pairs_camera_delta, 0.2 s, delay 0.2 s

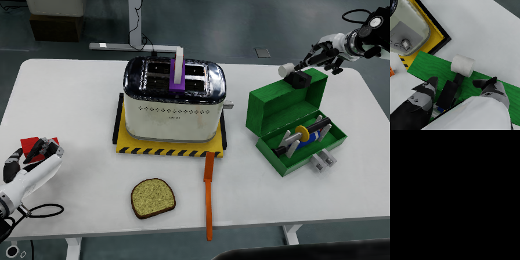R 267 -156 809, -64 40 65, 52 -40 75, 45, tips 26 123 186, 28 184 203, 3 129 154, -17 138 147, -37 148 142. L -363 36 720, -46 -56 68, 89 -27 38, 35, tips -24 103 198, -28 171 207, -4 124 152, 14 136 145, 32 148 139. Camera 690, 12 -63 -77

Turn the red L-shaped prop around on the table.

R: position x=-4 y=-2 z=-2 rotation rx=+0.4 ry=-0.1 rz=-0.3 grip=+5 thumb thumb_x=+0 thumb_y=+1 thumb_z=+0 index index_x=+0 index_y=+0 index_z=+0 | L: position x=-5 y=+20 z=+19 rotation rx=-0.3 ry=+1.4 rz=-2.8 grip=+9 thumb thumb_x=+0 thumb_y=+0 thumb_z=+0
